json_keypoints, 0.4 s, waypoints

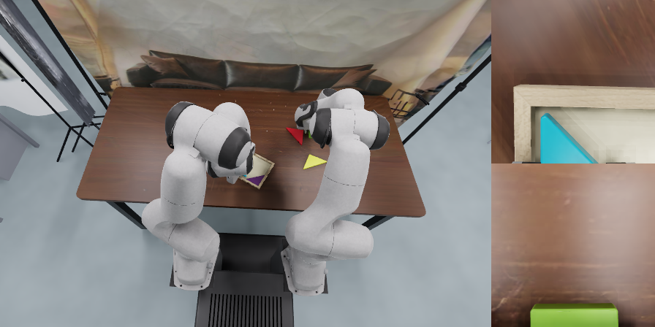R 621 -314 20, 0 0 -100, 3 -100 0, 66. L 368 51 27, -5 -9 -99, 89 -46 0, 33. Camera -190 37 1125, 48 0 -88, 4 -100 2
{"right": {"points": [621.7, -313.8, 140.3, 619.7, -271.2, 20.2, 622.5, -356.9, 20.4]}, "left": {"points": [373.5, 62.4, 145.9, 391.1, 39.0, 26.5, 344.0, 63.2, 26.6]}}

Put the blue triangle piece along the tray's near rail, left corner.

{"right": {"points": [622.6, -314.4, 136.5, 621.1, -271.6, 16.5, 623.9, -357.2, 16.5]}, "left": {"points": [370.0, 66.4, 144.5, 386.2, 43.7, 25.2, 342.0, 66.9, 25.2]}}
